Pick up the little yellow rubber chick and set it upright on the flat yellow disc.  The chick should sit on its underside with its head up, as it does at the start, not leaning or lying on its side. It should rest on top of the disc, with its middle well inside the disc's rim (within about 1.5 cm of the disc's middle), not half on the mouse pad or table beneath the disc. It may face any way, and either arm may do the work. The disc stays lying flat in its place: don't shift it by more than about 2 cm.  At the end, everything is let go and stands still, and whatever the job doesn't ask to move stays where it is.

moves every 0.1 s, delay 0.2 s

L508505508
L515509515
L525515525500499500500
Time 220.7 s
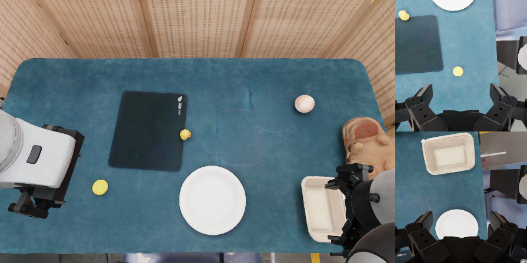C569 R565614252499600498483498401085e548527137 L440611269498600499486499401085e425527152

L533521532
L535523533498498499500
L537526535497498499500
L537527536497498498500
L537527537497497498500
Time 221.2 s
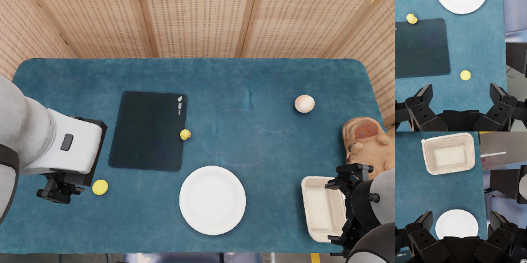C569 R565614252499600498483498401085e548527137 L447615276497600502486501401085e427524159

L530521529498498498500
L530522529498498498500
L531523529498498498500
L534525531499497498500
L530521526498497498500
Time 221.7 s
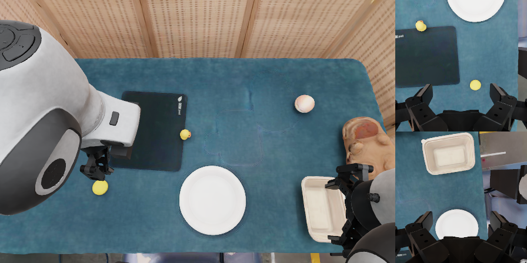C569 R565614252499600498483498401085e548527137 L457622286497600501487500401085e430520176

L531525527498498498500
L531527528498498498500
L533530531499498498500
L527526526
L527528526
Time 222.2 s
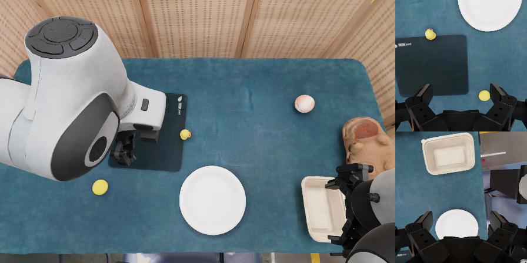C569 R565614252499600498483498401085e548527137 L466629295498600501489500401085e433519190

L526530527499498500500
L528533530
L523528525
L523532526500499501500
L522535526500498501500
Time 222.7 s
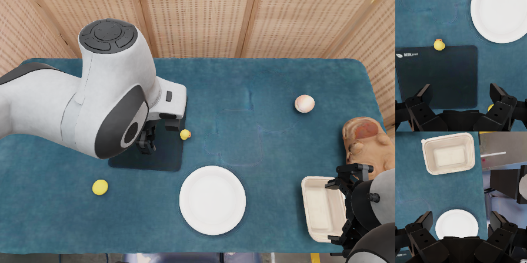C569 R565614252499600498483498401085e548527137 L475638303500600500491500400085e436521204

L523539528
L519533523
L519537522
L518540522500499500500
L518544522
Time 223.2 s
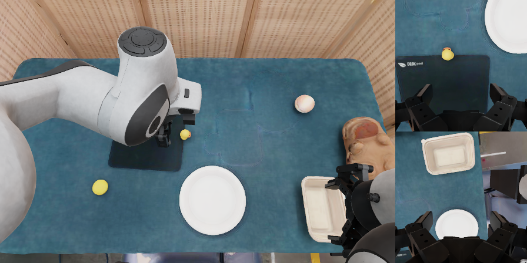C569 R565614252499600498483498401085e548527137 L482649310500600499493499400085e440526218

L515537518
L512537516
L509534513500499501500
L507531512
L505528511
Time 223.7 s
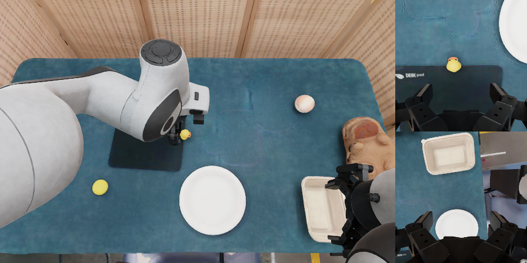C569 R565614252499600498483498401085e548527137 L488662315501600499494499400085e443532229

L504523510
L502520508
L501517507
L501516506502499502500
L501516506
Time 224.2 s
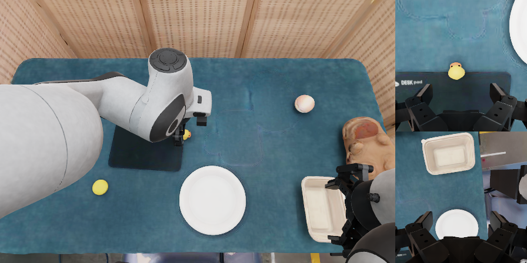C569 R565614252499600498483498401085e548527137 L489669317501600498495498400085e444536235

L501516506
L501516505
L500514505
L500511506
L500508506
